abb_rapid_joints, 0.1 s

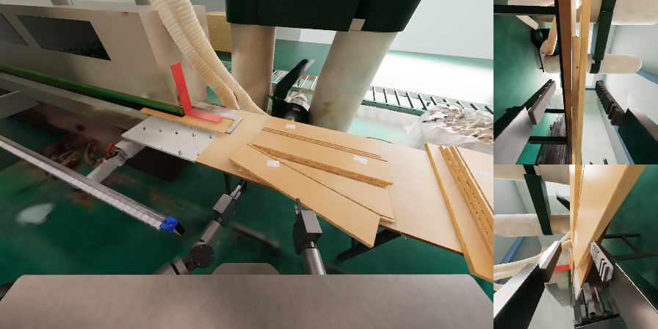R joints 70 -108 46 85 -110 -45 0, 369 -195 81, 98 -3 -17, -17 1 -99, 34. L joints -75 -114 131 -74 -30 -19 -33, 475 35 10, 88 -48 0, 1 0 100, 46. Torso joints 43. Base. Camera 84 2 630, 67 -1 -74, 0 -100 1
T_ROB_R: MoveAbsJ [69.5,-108.3,46.1,85.4,-110.2,-44.8,0.1], vmax, fine, tool0;
T_ROB_R: g_MoveTo 33.8;
T_ROB_L: MoveAbsJ [-74.5,-114.2,131.3,-74.1,-29.7,-19.2,-33.3], vmax, fine, tool0;
T_ROB_L: g_MoveTo 45.7;
Set_torso [43.0];
Set_base [0.0,0.0,0.0];

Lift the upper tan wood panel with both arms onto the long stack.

T_ROB_R: MoveAbsJ [70.0,-107.1,45.9,84.4,-111.1,-45.4,2.7], vmax, fine, tool0;
T_ROB_R: g_MoveTo 28.4;
T_ROB_L: MoveAbsJ [-74.5,-114.4,131.3,-74.1,-29.9,-19.1,-32.8], vmax, fine, tool0;
T_ROB_L: g_MoveTo 45.1;
